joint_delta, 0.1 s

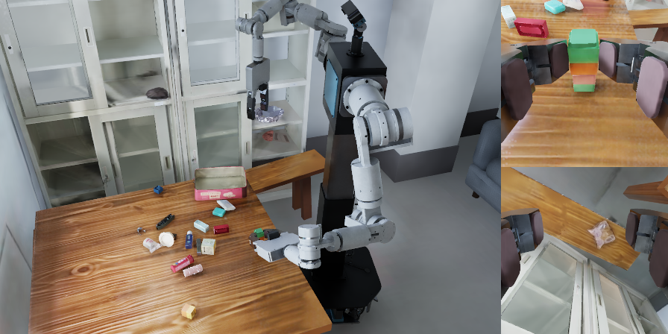R joints 9 33 157 106 -90 75 -93, 354 -439 231, 0 -1 -100, 65 76 -1, 101. L joints -78 -77 61 -106 -80 98 81, 387 329 76, 31 -82 -48, -94 -34 -2, 36. Torso joints 362. Base. Camera 488 1724 1367, -4 -82 -56, -100 4 0

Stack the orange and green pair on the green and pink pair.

L492488495502512510503499 B500500500
